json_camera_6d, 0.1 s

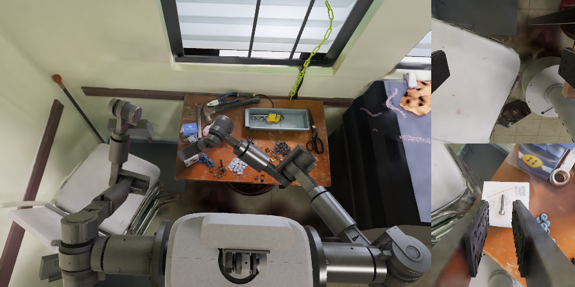R -114 31 1185, -33 13 93, 82 -45 36, 18. L -356 -17 1202, 0 36 93, 100 2 -1, 94. Camera 1251, 0 -39 -92
{"right": {"position": [-0.114, 0.031, 1.185], "rotation": [-0.463, -0.885, -0.042, 0.821, -0.446, 0.357], "gripper": 0.018}, "left": {"position": [-0.356, -0.017, 1.202], "rotation": [0.027, -0.931, 0.364, 1.000, 0.025, -0.010], "gripper": 0.094}}

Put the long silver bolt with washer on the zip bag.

{"done": true}
